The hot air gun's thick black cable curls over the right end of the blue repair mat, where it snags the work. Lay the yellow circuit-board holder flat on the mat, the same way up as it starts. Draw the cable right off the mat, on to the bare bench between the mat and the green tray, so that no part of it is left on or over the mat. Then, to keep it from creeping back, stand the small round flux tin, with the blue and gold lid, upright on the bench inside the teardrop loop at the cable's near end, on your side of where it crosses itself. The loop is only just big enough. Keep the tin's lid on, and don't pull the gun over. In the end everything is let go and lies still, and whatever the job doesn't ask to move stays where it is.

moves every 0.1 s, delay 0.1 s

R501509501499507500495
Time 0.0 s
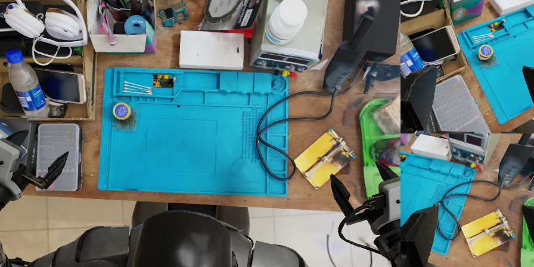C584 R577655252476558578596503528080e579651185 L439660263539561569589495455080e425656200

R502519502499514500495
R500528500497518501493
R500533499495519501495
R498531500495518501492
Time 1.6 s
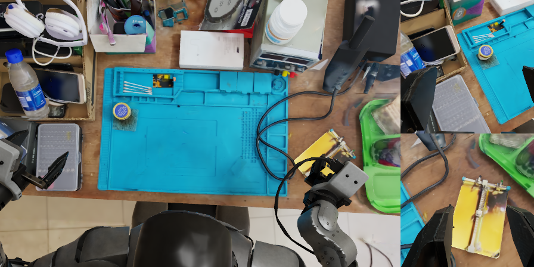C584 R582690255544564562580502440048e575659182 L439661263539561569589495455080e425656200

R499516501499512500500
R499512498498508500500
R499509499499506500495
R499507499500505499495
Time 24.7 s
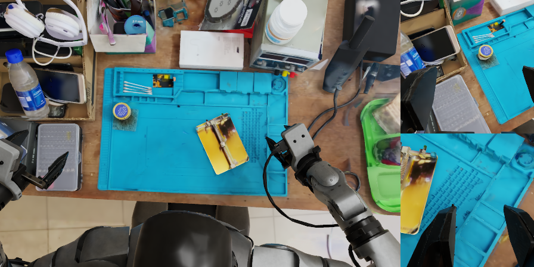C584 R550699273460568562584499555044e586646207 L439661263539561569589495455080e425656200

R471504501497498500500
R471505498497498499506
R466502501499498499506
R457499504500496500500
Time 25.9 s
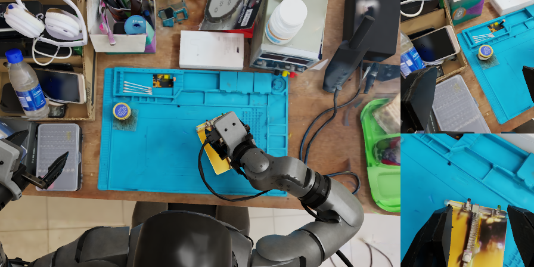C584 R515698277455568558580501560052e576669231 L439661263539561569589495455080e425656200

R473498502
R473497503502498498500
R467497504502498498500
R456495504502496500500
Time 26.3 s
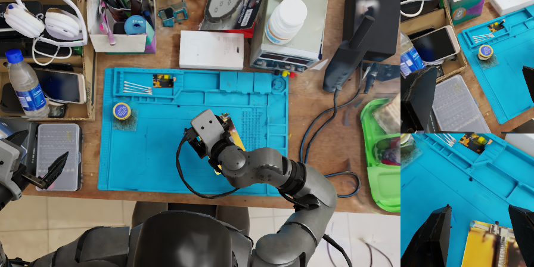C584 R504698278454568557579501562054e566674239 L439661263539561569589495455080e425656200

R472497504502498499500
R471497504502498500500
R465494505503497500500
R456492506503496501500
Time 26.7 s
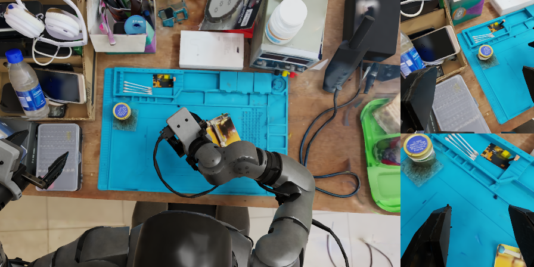C584 R492698278452568555577502564054e556676244 L439661263539561569589495455080e425656200

R471495505503498500500e471502508
R472495506503499499507e471502506
R470493506504498500507
R467492507504498500500
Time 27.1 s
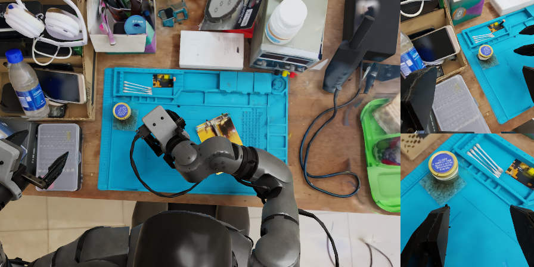C584 R481698279451568554575502566058e545677247 L439661263539561569589495455080e425656200

R473494505504498500500
R477494503503498500500
R481493502504498500500
R482492501504497501500
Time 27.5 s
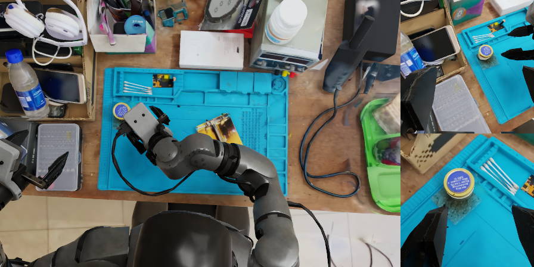C584 R473698280451568554575501566060e537676249 L439661263539561569589495455080e425656200

R483492501503497501500
R485491501503497501500
R485491500503498501500
R486491500504498501500
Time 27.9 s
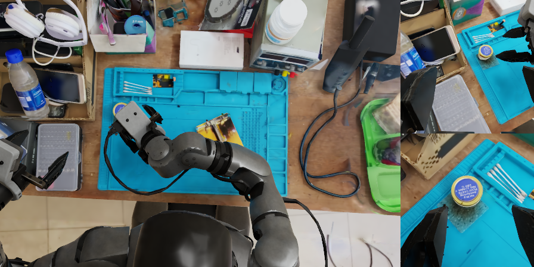C584 R470698281451568554575501566060e534675250 L439661263539561569589495455080e425656200

R485491500504497501500
R487491500504497501500
R489491499503497502500
R491492499503498502500
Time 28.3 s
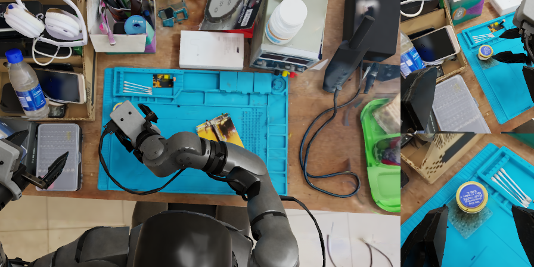C584 R467698281451568554575501567060e532674250 L439661263539561569589495455080e425656200

R492491498503498501500
R493491499504498501500
R492491498503497501500
R493491498503497501500
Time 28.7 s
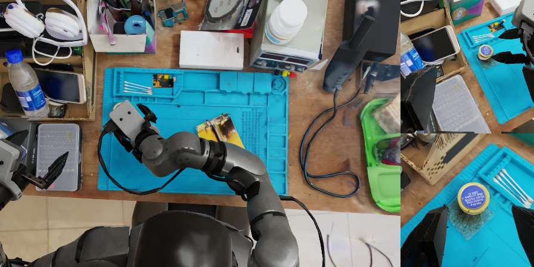C584 R467697281450568554574501567060e532674250 L439661263539561569589495455080e425656200

R495493498503498501500
R497496498
R498498499
hold
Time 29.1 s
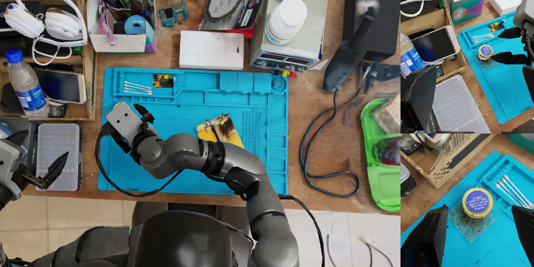C584 R465696281449566555573500568060e531673250 L439661263539561569589495455080e425656200

hold
hold
R496508504
R493515508
R493517509
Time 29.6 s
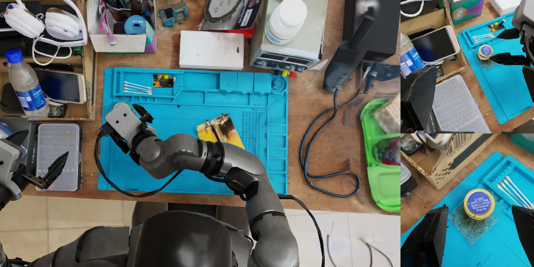C584 R464697281448566555573500569060e531673250 L439661263539561569589495455080e425656200

R496515508500501499496
R497513506
R498512505
R498508504
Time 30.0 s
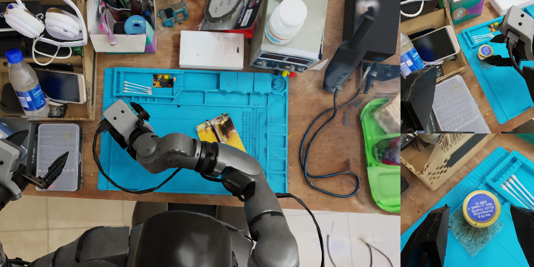C584 R462702283449566555573500568057e530674250 L439661263539561569589495455080e425656200

R499507502
R499507502
R499508502
R499509502
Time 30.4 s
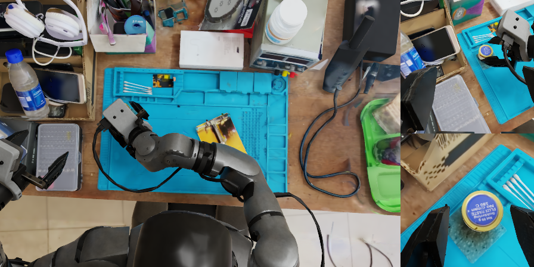C584 R462704284449566555573500568057e529674249 L439661263539561569589495455080e425656200

R500508501
R500505501500500500460
R500503500500500500460
R501502500500500500460
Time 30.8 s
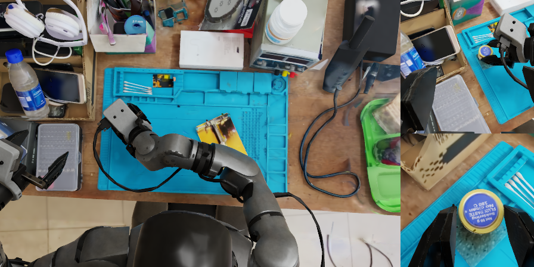C584 R461706284449566555573500568041e529674249 L439661263539561569589495455080e425656200

R501502500499500500461
R501502499499500500461
R501502500499500500461
R501502500
R501502500
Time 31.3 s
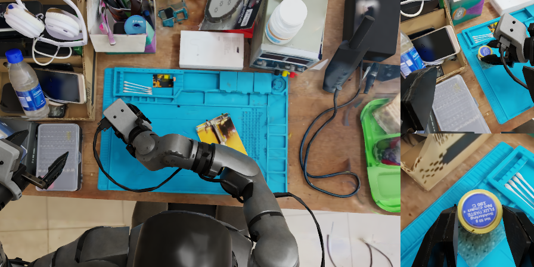C584 R461706285449566555573500568039e529674249 L439661263539561569589495455080e425656200

R501502500
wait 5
R503493499
R506486499
R507478500
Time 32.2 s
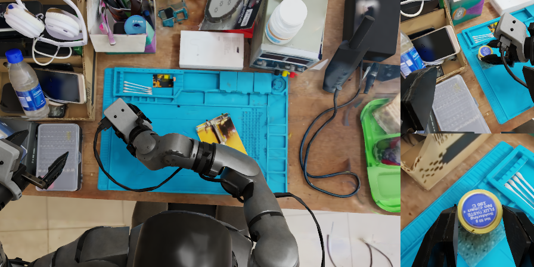C584 R462706284449567555573500568039e529674249 L439661263539561569589495455080e425656200

R504472500
R501479500
R500488500
R499493501
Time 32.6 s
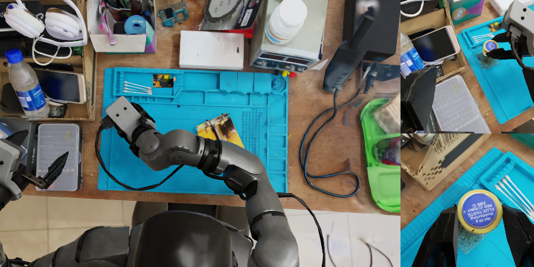C584 R464700284449567554573500568039e531673251 L439661263539561569589495455080e425656200

R499493502
R498494502
R498494502
R499496501
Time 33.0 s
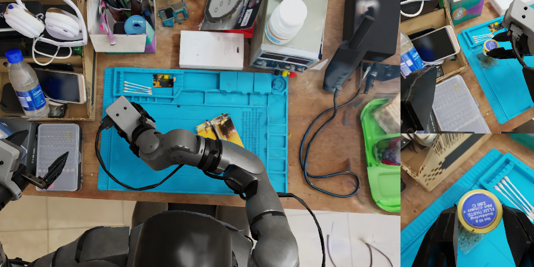C584 R464700284449567554573500568039e531673251 L439661263539561569589495455080e425656200

R499497500
R499498500
hold
hold
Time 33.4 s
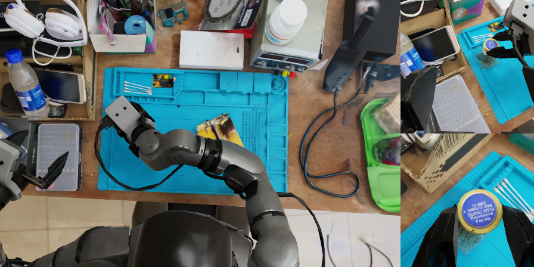C584 R464699284449566555573500568039e531673251 L439661263539561569589495455080e425656200

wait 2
R514497498500502500490
R528494497500504500490
R537493493500504500490
R537493491500503500490
R538493490500503500490
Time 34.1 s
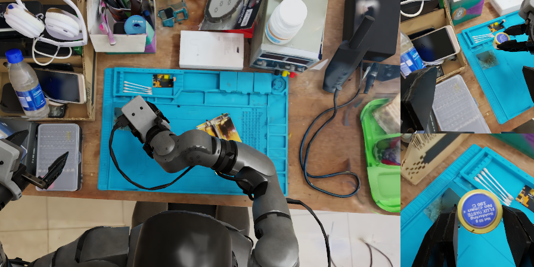C584 R474697284452566558577500564039e538675250 L439661263539561569589495455080e425656200

R525495493
R525497492500502501490
R530499492500504501490e520510485
R540500491500505500490e526511480
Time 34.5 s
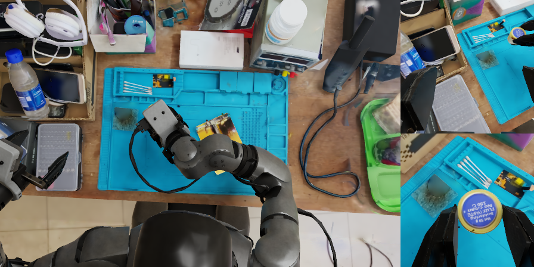C584 R485696282454566560580500561039e546677247 L439661263539561569589495455080e425656200

R526498493
R527498494501502499490
R532500493500504499490
R540502491499505500490
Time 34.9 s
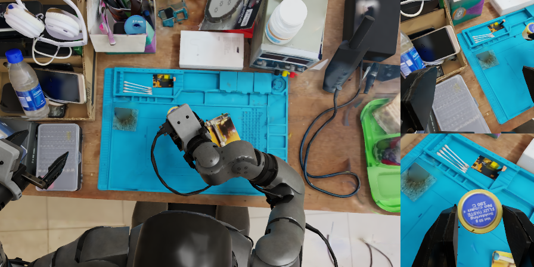C584 R497695281458565563583500556039e554679242 L439661263539561569589495455080e425656200

R526500493
R525499493500502501490
R530500492500502500490
R540502491500504499490
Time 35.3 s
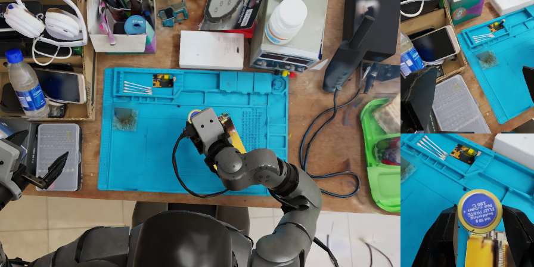C584 R508695280461565565586500551039e563679236 L439661263539561569589495455080e425656200

R526500493
R526500494500503500490
R532501494500504500490e516495472
R542502492500506499490e518492464
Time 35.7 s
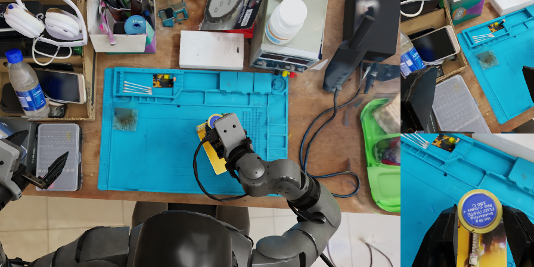C584 R519695277463566566588501548039e571677228 L439661263539561569589495455080e425656200

R529499495500504499490
R530499495501504498490
R533501491500504500490
R542503489500505499490
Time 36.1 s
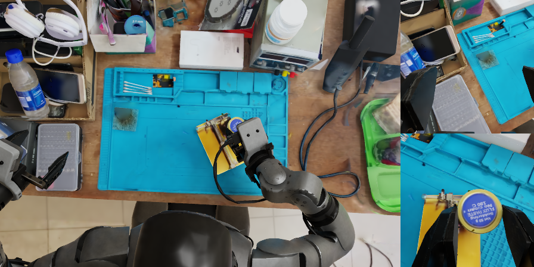C584 R531696275467566567590502543039e577674217 L439661263539561569589495455080e425656200

R530498496502504499490
R530498494502504499490
R533500490501505499490
R542503486500506498490
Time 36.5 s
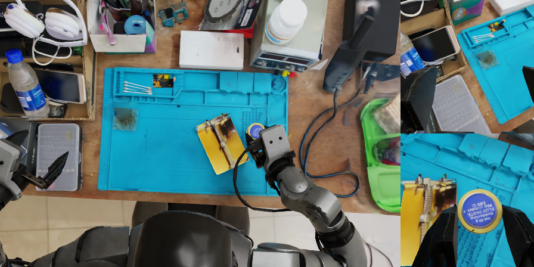C584 R542696272470566569592503538040e580670205 L439661263539561569589495455080e425656200

R530498493501504498490
R531499491501504498490
R535501487500505498490
R543504482499506498490
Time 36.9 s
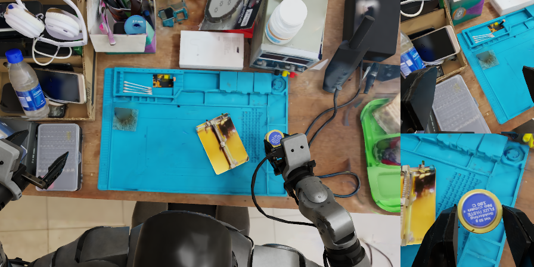C584 R552697268473565571594503533040e579666195 L439661263539561569589495455080e425656200

R531500490501504498490
R530501487501504498490
R532503482500505498490
R540506476498506498490
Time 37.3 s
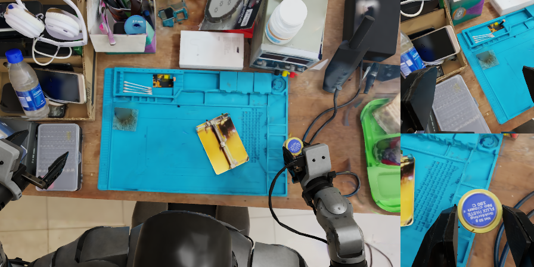C584 R563697264477564573596502528040e577662186 L439661263539561569589495455080e425656200

R530503485499504498490
R530503483499504498490
R532505478499505498490
R539506473498506498490
